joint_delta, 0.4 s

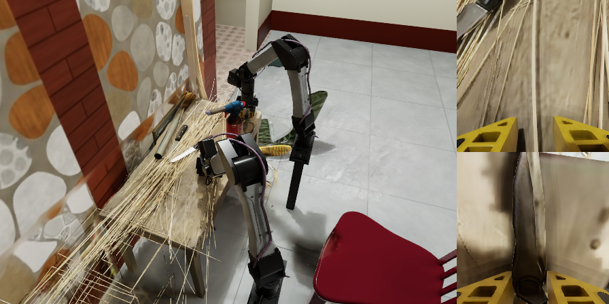R joints -24 108 64 -47 0 58, 288 -455 422, -1 2 -100, -99 -15 1, 22. L joints -48 122 67 11 6 23, 339 -65 426, 41 -60 -69, -90 -37 -22, 24. Camera -30 757 1324, 24 -70 -67, -95 -32 0

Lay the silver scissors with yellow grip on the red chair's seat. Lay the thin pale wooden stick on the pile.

R498498484515501498478 L500509503495504503476
